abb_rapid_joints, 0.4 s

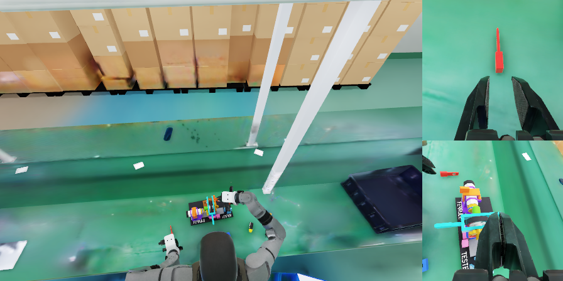R joints -59 -53 24 -12 31 37 55, 321 -30 248, 28 81 -52, 94 -12 33, 0. L joints -12 84 -78 -34 -75 -32 54, 189 235 40, 69 18 -70, 26 -97 0, 24. Camera -47 25 1129, 66 -4 -75, -7 -100 -1
T_ROB_R: MoveAbsJ [-59.1,-53.4,24.0,-11.8,30.8,37.3,55.0], vmax, fine, tool0;
T_ROB_R: g_MoveTo 0.0;
T_ROB_L: MoveAbsJ [-11.6,83.6,-77.6,-33.8,-75.3,-32.0,54.2], vmax, fine, tool0;
T_ROB_L: g_MoveTo 24.5;

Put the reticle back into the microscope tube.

T_ROB_R: MoveAbsJ [-38.5,-61.5,7.5,-12.8,45.1,32.2,47.5], vmax, fine, tool0;
T_ROB_L: MoveAbsJ [-11.6,83.6,-77.6,-33.8,-75.3,-32.1,54.2], vmax, fine, tool0;
T_ROB_L: g_MoveTo 23.3;
